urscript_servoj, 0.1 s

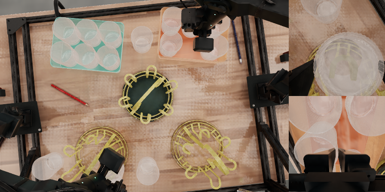R joints -46 103 74 -54 -5 -37, 242 -207 87, 2 14 -99, -99 15 0, 4. L joints -25 99 89 -62 1 3, -206 135 178, -16 -22 -96, -82 57 1, 70. Camera 0 9 799, 4 -1 -100, -11 -99 1
servoj([-0.7973, 1.8053, 1.2866, -0.9391, -0.0959, -0.6478]) # right
rq_move(243) # right
servoj([-0.4417, 1.7348, 1.5464, -1.0862, 0.0251, 0.0514]) # left
rq_move(32) # left

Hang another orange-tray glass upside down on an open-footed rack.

rq_move(255) # right
servoj([-0.4426, 1.7437, 1.5434, -1.0843, 0.0220, 0.0513]) # left
rq_move(72) # left
